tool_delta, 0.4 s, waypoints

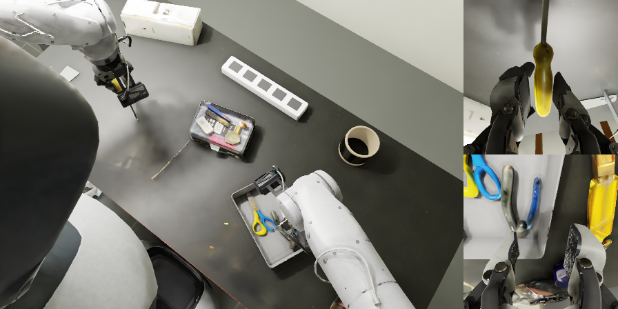R 163 891 168, 8 100 5, 81 -10 57, 50. L -296 841 508, 0 100 0, -85 0 -52, 18. Camera 961, 0 94 35, 100 0 0

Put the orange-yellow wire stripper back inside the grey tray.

R492560506508502472508 L500500500500500500482
